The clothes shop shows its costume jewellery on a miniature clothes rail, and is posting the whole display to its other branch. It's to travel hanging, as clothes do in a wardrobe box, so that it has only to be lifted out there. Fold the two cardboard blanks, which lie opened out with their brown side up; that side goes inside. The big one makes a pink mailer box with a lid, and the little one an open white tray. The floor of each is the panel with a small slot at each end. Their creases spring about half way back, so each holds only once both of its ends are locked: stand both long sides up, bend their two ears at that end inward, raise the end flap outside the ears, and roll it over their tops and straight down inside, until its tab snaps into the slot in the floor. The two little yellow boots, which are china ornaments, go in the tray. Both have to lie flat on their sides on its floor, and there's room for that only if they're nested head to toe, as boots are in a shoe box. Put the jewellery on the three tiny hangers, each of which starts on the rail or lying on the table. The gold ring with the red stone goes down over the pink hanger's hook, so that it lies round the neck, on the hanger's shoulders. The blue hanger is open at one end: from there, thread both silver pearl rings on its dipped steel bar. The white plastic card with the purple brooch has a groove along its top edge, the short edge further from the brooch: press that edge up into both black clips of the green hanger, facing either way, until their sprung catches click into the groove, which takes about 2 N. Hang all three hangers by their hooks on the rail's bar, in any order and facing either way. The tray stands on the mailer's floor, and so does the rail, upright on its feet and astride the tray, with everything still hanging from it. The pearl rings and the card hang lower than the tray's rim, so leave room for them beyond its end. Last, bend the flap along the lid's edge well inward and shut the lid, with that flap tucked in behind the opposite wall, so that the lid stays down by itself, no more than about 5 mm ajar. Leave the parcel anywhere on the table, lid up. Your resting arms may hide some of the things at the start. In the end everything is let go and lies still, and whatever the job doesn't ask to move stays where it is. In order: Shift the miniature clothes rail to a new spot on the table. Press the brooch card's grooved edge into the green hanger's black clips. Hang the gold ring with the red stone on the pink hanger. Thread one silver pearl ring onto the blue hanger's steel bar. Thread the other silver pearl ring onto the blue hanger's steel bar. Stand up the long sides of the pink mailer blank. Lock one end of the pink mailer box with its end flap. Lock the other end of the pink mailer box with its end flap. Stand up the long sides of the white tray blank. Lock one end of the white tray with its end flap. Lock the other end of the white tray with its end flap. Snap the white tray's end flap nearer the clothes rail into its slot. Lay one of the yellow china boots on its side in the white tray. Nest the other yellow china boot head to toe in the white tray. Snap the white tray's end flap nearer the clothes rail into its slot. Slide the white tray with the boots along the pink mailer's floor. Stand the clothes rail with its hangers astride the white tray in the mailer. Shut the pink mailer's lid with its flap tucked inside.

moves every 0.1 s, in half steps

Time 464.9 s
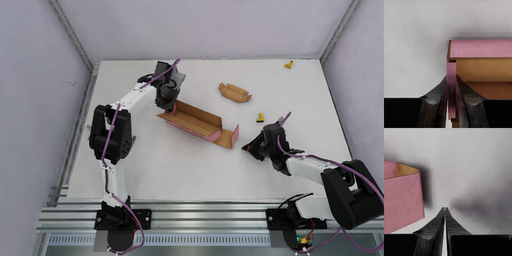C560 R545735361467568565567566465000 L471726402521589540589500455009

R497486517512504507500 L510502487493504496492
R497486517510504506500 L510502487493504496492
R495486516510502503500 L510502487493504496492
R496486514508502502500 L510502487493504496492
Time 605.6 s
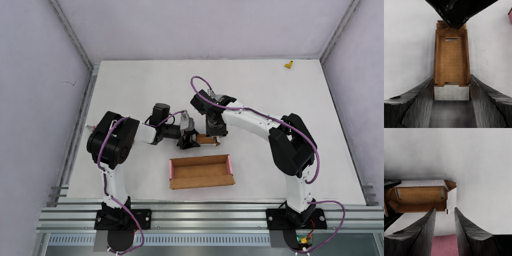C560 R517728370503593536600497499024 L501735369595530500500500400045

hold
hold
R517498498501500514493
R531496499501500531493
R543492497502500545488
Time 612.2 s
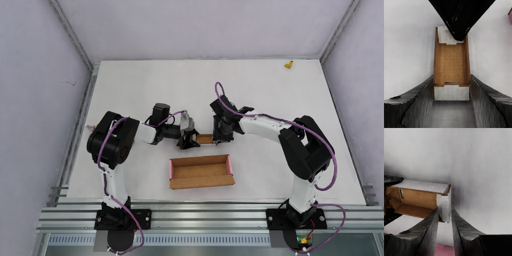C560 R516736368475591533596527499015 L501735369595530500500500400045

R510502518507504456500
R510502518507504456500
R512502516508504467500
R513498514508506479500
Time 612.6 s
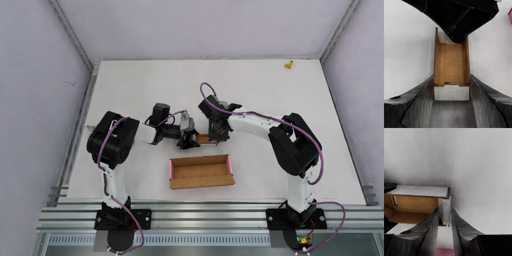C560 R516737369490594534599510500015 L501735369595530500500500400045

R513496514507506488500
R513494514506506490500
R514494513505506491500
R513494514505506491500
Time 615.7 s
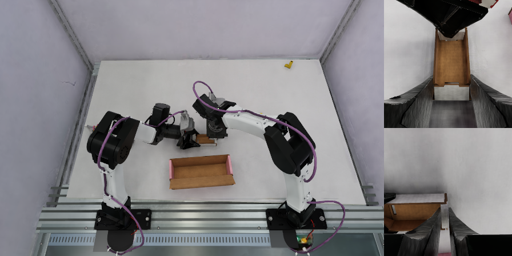C560 R517735372501592538600499498008 L501735369595530500500500400045

R501508491
R501508491
R501508491
R501508491
R501508491
R501508491
R501508491
R500508493
R500508493
R500506493
R500506493
R500506493
R500506493496500500526
R500506493496500500526
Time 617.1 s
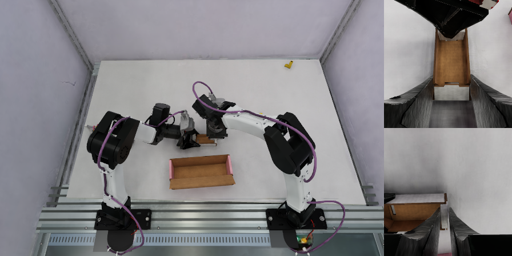C560 R518736371503593537600497498020 L501735369595530500500500400045

R500506493496500500524
R490490506501498505500
R487490506500498507500
R487490506500498507500
R487490506500498507500
R486490508502498508500
R486490508502498508500
R486490508502498508500
R487492506500498507500
R487492506500498507500
R487492506500498507500
R487492506500498507500
R487490506500498507500
R487490506500498507500
R487490506500498507500
R487490506500498507500
R486490508502498508500
R486490508502498508500
R484488507500498507500
R485486505500498507500
R484484507500498507500
R482482508502498508500
R481480509502498508500
R481478509502498508500
R481478509502498508500
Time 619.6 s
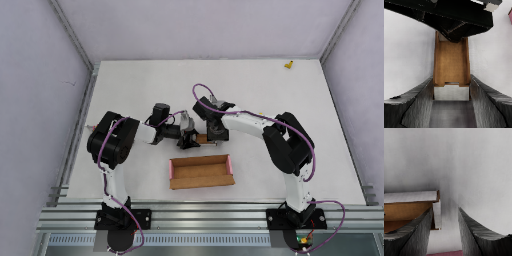C560 R519737370505593536600495497033 L501735369595530500500500400045

R481478509502498508500
R481478509502496508500
R481478509502496508500
R480478511504496509500
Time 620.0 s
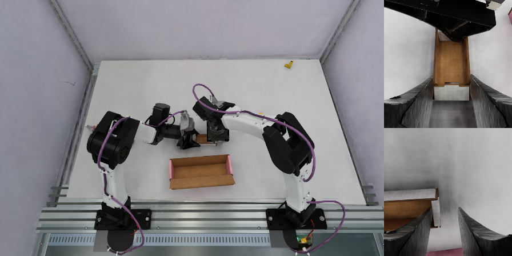C560 R519737369505594534600495497033 L501735369595530500500500400045

R481480512505496507500
R483482513506498506500
R487486514506498506500
R492490509
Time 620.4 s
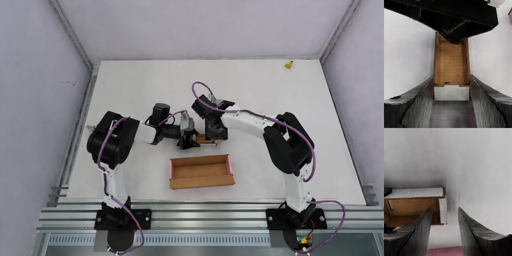C560 R517735370503594535600498498033 L501735369595530500500500400045

R497494505
R499496506
R499496506
R499496506
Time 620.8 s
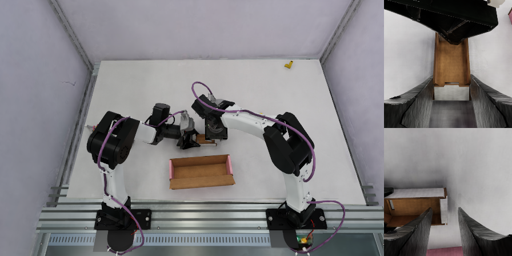C560 R517735370503594535600498498033 L501735369595530500500500400045

R500496504
R501496503
hold
R503498499
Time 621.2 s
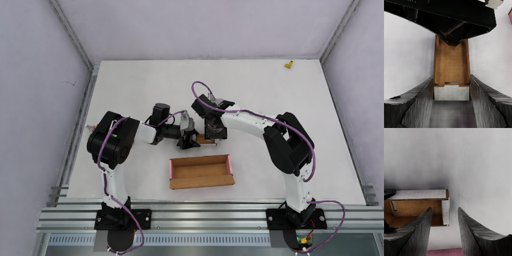C560 R516735371502593536600499499033 L501735369595530500500500400045

R503498499
R504498498
R504498498
R504498498
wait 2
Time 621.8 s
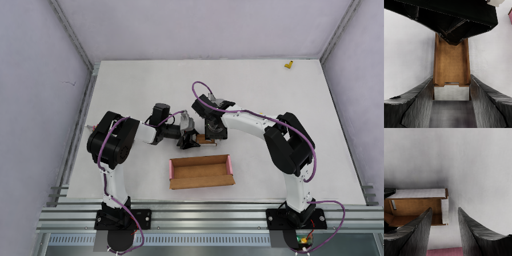C560 R517734370501593536600499499033 L501735369595530500500500400045

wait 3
R502490501
R500480500
R500470500
R500462500
R499456502
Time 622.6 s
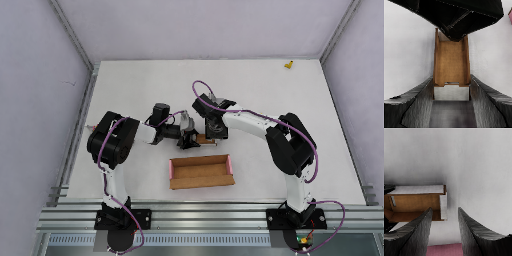C560 R517732370502593536600499499033 L501735369595530500500500400045

R498452503
R498464503509482508500
R498474503519464516500
R497486501525446524507
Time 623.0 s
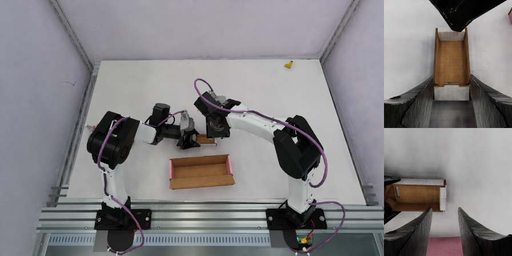C560 R518728369496592540600501507034 L501735369595530500500500400045

R487492506529436529507
R476492521534432534509
R469490528536428537505
R466488526538426538507
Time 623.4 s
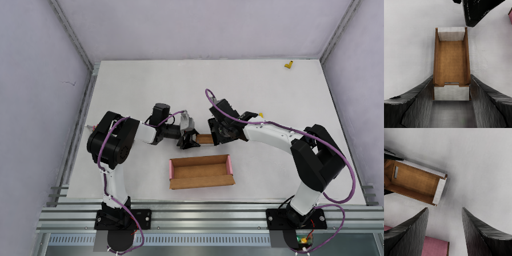C560 R520729367473585544593511535044 L501735369595530500500500400045

R464482525540424539505
R461478523541424540507
R460474521543424541500
R460474516542422543507
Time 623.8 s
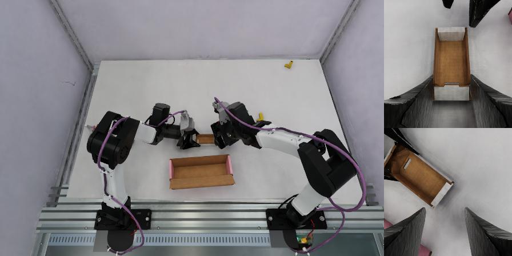C560 R520730368447573543576518563051 L501735369595530500500500400045

R463472511542422543500
R464470509544420544507
R466470503544420544500
R469476498542418543506
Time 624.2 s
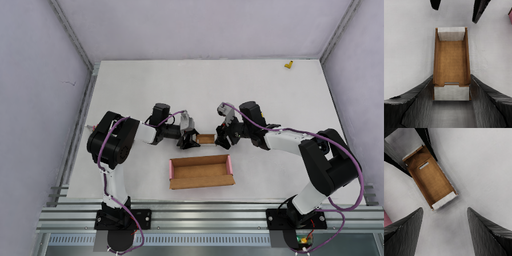C560 R518728369426558535553517583058 L501735369595530500500500400045

R473486491540418539500
R477494484538418538507
R479494481537418540505
R477498484529436533500
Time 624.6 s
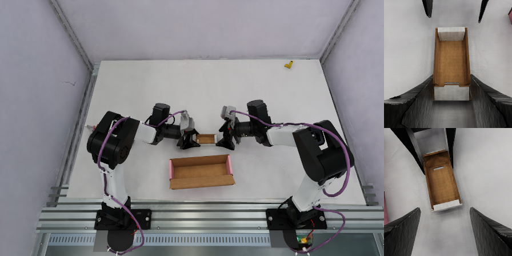C560 R517728368409540513518508598065 L501735369595530500500500400045

R474498489522454527500
R473500496515472518500
R474504501511480513500
R477504503506486510500
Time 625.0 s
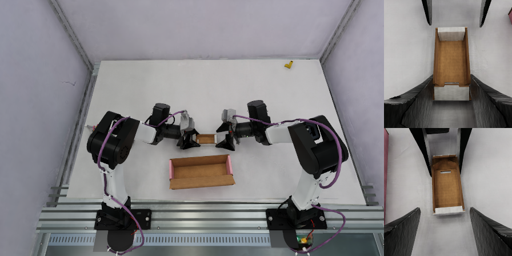C560 R516729367406534506507502600065 L501735369595530500500500400045

R483504502502488508500
R483498502502488508500
R484498500502488508500
R484498500502488508500
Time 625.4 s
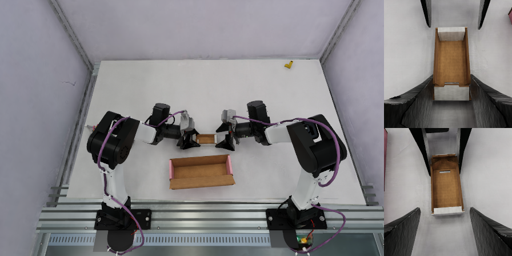C560 R515730368406534505506502600065 L501735369595530500500500400045

R484498500500490507500
R487500499500492507500
R490498497500494504500
R495498497
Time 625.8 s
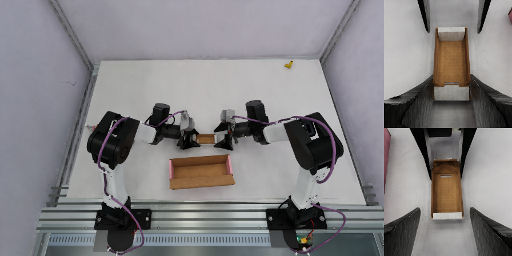C560 R513730368405531502503501600065 L501735369595530500500500400045

hold
hold
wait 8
R497506501
R494508503498498499500
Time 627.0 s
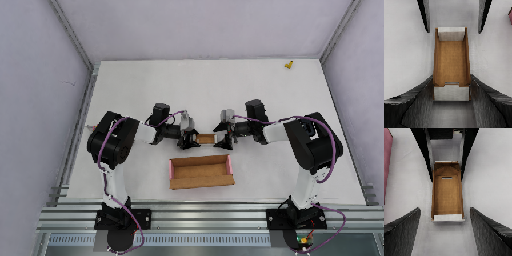C560 R513729367405530501501501600065 L501735369595530500500500400045

R491510504
R488510509
R492512507
R494514506
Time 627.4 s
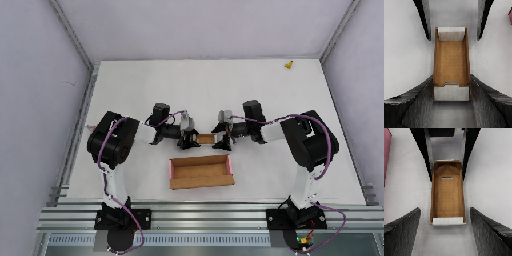C560 R512732367405531499500503600065 L501735369595530500500500400045

R497512505
R497512505
R497512505
R498514503
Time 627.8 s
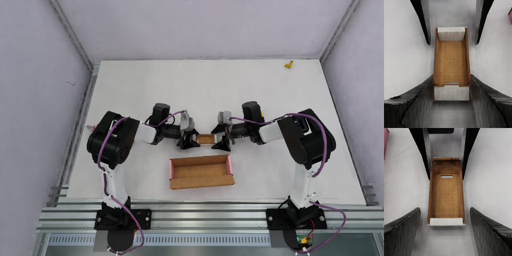C560 R511734368405530499500502600065 L501735369595530500500500400045

R501512503
R501506503
hold
hold
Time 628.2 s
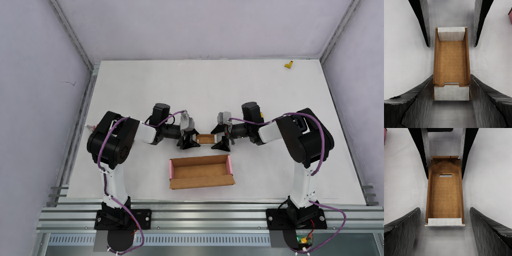C560 R511735368405530499500501600065 L501735369595530500500500400045

hold
hold
R503504499
R503504499
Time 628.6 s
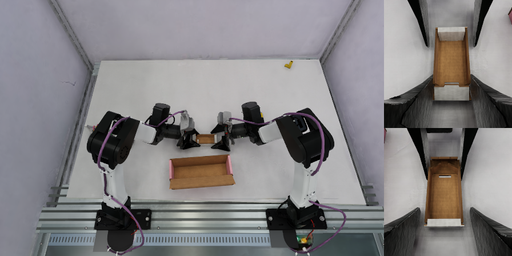C560 R511735369405530500500501600065 L501735369595530500500500400045

R504504498
R504506498
R502506497
R502504497
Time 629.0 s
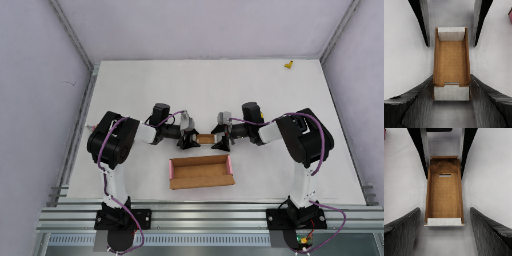C560 R511735368405530500500501600065 L501735369595530500500500400045

hold
hold
hold
R501502498500500500489
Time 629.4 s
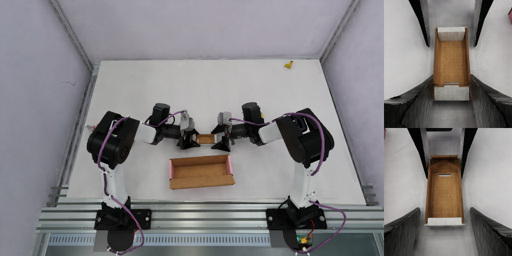C560 R511735368405530500501501600064 L501735369595530500500500400045

R501502498500500500489
R501502498500500500475
R501500498498500499482
R501500498498498499487
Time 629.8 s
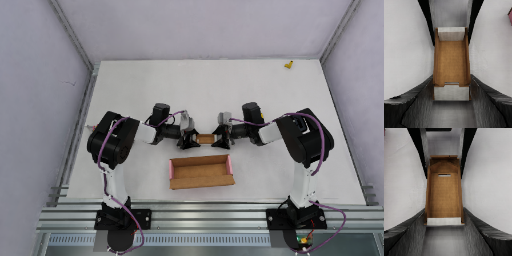C560 R511735368405530501501501600044 L501735369595530500500500400045

R501502498498498499494
R501502498498498499494
R499502497498498499494
R501502498498498499504
R501500498
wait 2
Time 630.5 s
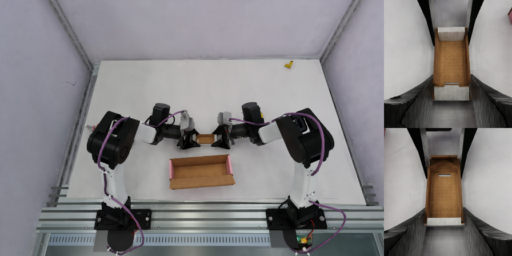C560 R511735368405530500500501600044 L501735369595530500500500400045

hold
hold
hold
hold
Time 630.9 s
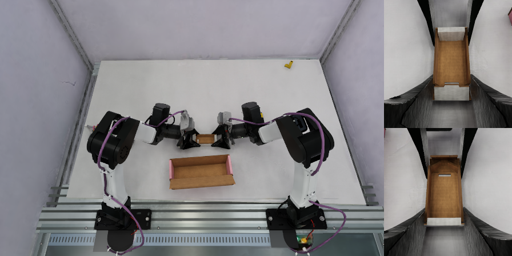C560 R511735368405531500500501600044 L501735369595530500500500400045

L501500498501502498524
L501500498500502500524
L501500498501502498520
hold
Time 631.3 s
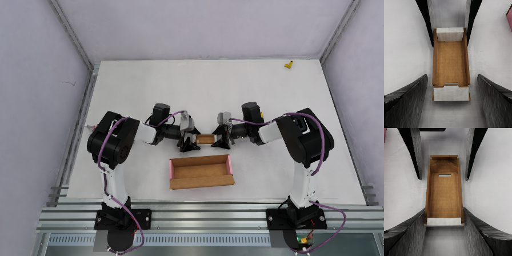C560 R511735368405530499499501600044 L502735368595530499499499400066

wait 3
L487494502
L476486502
L465478500
L457470498
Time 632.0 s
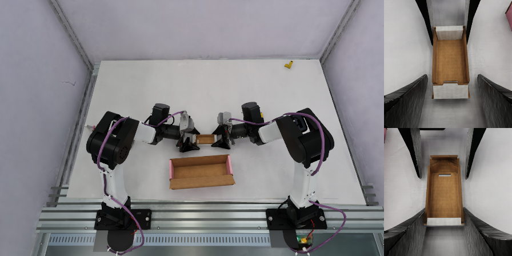C560 R511735368405530499499501600044 L500735368595531499499500400066

L444460497
L437448500
L442442501498498496500
L447434504494494494500
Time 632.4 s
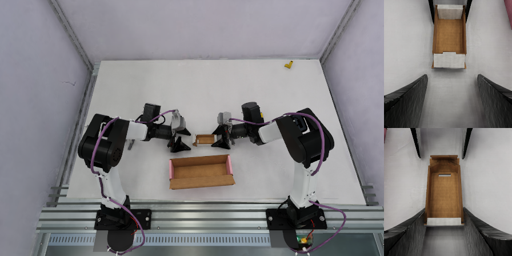C560 R511735368405530499499501600044 L491734367594535501503494400066

L467436509476474493487
L481440517464458495487
L491444520452442495478
L494446526446434494487
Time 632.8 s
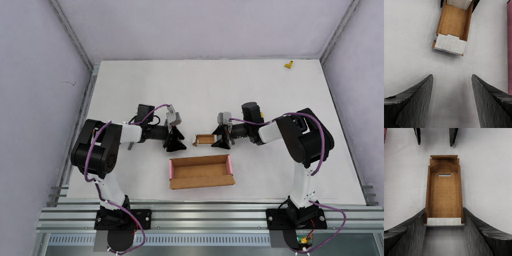C560 R511735368405530499499501600044 L486733366590542511525472407047

L496450530441428493480
L498452531440426495488
L497454529439426497480
L498454527439426497487
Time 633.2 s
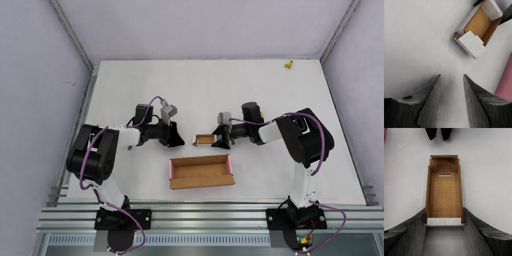C560 R511735368405530499499501600044 L483734368579554528558447438025

L499454522439426497481
L501450522440426495488
L505454524446432494483
L510452527451436492490
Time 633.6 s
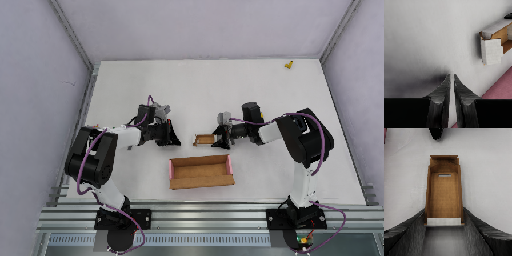C560 R511735368405530499500501600044 L480736367565569533576438480004

L522464529472458484500
L535476532492476479500
L536474533508492479500
L535472532514500480500
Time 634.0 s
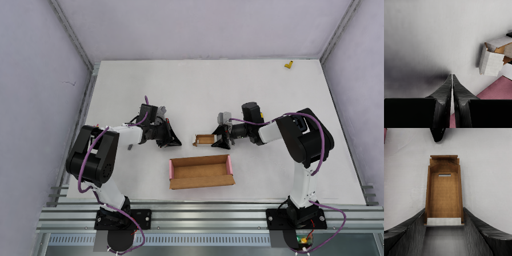C560 R511735368405530499500501600044 L481737368559574533576435508000

L529470526517506487500
L526470522518508490500
L525470521518508490500
L523470520518508490500
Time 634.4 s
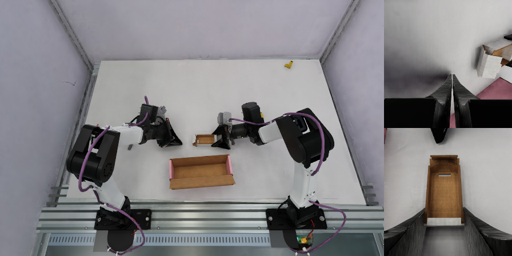C560 R511735368405530499500501600044 L481737369559573534575435510000

L523472520518510490500
L523472520519510491500
L521472519518510490500
L517472519517508491500
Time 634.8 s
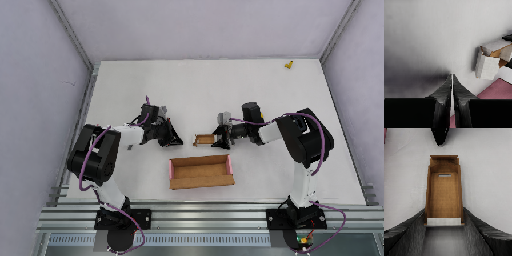C560 R511735368405530499500501600044 L482737369560572534575434508000

L513474517514506492500
L513474517514506492500
L512474516514506492500
L510474515511506493500
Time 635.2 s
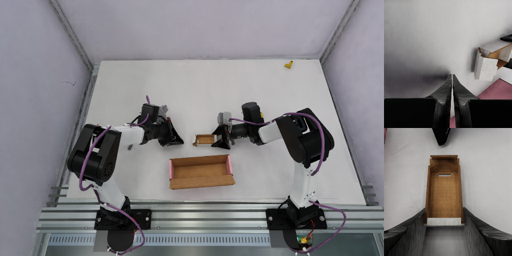C560 R511735368405530499500501600044 L483736370561571535575434505000

L509476512508504493500
L507480508506504494500
L505482507506502494500
L505484507505500496500
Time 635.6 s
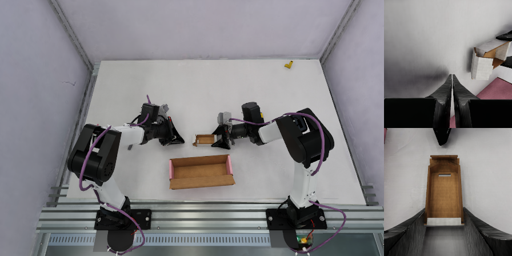C560 R511735368405530499500501600044 L484735370563569535573432502000

L502486508
L501488505
L500490504
L500490504
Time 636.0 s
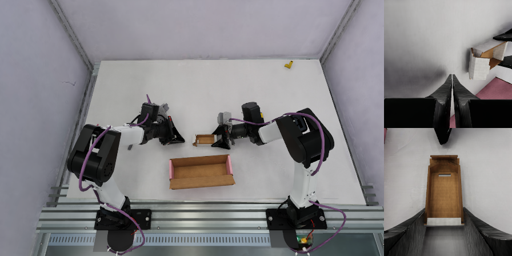C560 R511735368405530499500501600044 L484735370563568536573432502000

L500492504
L501496503
hold
hold
L506502501498500499500
